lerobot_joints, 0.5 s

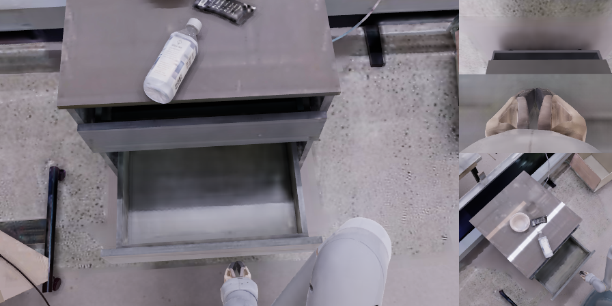R joints -12 57 67 143 -119 79 -41, 386 -74 -427, 65 -1 -76, 2 100 0, 0. Camera 225 -42 830, 37 -3 -93, -8 -100 0
{"j1.pos": -12.0, "j2.pos": 57.1, "j3.pos": 67.0, "j4.pos": 143.0, "j5.pos": -119.4, "j6.pos": 78.8, "j7.pos": -41.0, "grip.pos": 0}

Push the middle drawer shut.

{"j1.pos": -10.8, "j2.pos": 57.7, "j3.pos": 64.1, "j4.pos": 140.5, "j5.pos": -121.0, "j6.pos": 76.9, "j7.pos": -41.8, "grip.pos": 0}
